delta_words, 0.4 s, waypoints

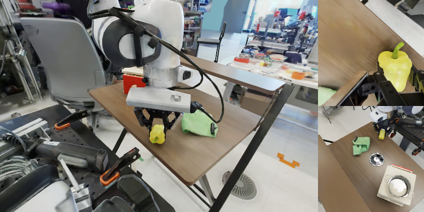R 10 331 398, 0 100 0, -99 0 13, 39. Camera 355, 2 51 86, 100 -4 0

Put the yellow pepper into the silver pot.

R left 2 up 5 near 1 tipaway 0 close 39
